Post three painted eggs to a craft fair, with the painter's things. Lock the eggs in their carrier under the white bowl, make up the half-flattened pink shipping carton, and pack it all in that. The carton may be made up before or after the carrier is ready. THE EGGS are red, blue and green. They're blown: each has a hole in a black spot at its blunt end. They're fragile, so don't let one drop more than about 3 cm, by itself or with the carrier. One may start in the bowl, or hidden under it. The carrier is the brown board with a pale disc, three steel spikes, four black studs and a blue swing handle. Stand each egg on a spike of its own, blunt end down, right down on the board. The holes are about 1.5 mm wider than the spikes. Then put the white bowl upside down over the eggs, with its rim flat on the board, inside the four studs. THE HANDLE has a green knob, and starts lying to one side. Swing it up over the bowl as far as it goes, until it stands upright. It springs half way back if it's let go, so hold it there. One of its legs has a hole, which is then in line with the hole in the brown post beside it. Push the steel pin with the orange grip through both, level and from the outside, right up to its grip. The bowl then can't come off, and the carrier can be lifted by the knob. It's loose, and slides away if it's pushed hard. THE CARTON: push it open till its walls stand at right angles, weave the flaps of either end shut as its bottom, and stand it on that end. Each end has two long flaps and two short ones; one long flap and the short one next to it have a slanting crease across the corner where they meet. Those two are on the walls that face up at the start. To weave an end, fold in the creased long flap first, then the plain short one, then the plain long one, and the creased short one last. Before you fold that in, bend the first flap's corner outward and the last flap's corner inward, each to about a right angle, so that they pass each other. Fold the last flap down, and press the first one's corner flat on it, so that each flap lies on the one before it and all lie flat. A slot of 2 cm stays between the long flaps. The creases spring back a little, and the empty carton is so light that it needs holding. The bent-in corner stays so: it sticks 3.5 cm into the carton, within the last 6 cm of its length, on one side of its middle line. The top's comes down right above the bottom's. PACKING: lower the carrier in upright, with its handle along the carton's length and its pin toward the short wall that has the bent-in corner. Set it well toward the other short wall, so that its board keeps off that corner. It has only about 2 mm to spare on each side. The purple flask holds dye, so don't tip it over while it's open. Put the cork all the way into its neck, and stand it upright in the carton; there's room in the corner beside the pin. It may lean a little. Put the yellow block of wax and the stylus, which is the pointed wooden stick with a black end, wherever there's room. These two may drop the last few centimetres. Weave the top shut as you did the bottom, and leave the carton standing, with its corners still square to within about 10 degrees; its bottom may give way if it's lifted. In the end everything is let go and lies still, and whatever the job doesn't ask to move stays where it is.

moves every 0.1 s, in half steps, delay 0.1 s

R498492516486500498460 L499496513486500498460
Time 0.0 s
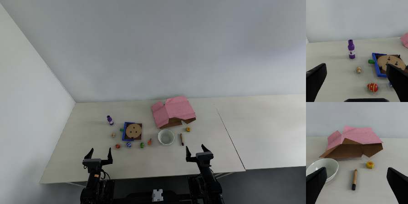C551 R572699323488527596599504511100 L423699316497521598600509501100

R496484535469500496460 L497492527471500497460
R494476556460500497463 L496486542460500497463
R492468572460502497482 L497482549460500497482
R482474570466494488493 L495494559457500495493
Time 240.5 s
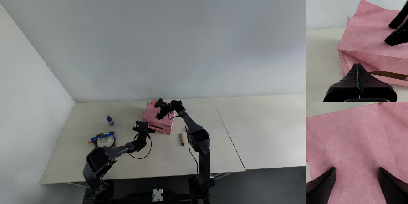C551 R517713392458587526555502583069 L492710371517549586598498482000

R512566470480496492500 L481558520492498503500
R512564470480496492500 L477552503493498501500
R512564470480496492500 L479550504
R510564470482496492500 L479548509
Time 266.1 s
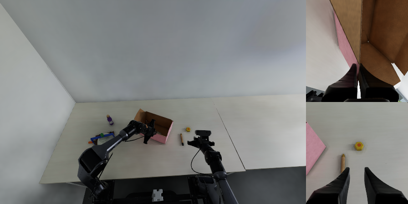C551 R581704338501571571600503496014 L510705344548582530533452581003

R500500500500500500495
hold
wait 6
L477494488502516501498
L456490475501530503498
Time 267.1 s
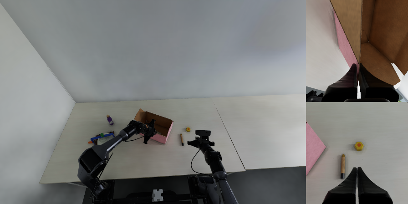C551 R581704338501571571600503496000 L510705344549582529535451580003

L437492465501542503498
L427492461501548503498
L427494463502548501498
L434494466502544501498
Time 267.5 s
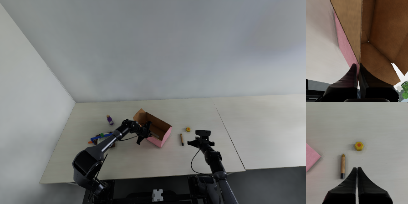C551 R581704338501571571600503496000 L499705338553583516553452570003

L449494472503534499498
L472506484499522502498
L490518492497512503498
L498518495497506503498
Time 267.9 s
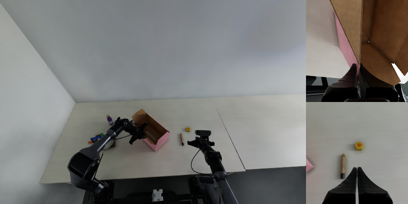C551 R581704338501571571600503496000 L493705336555583510562452562003

L496518494502504496498
L495518491509504489498
L493520491513504484498
L494520489516504483498
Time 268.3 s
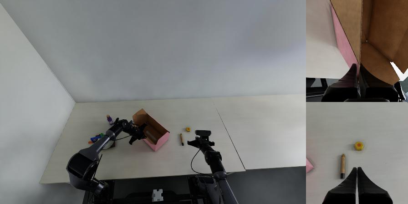C551 R581704338501571571600503496000 L493705336559580512560447560003

L495520487516502483498
L495520487518502482498
L495520487518502482498
L495520487516504483498
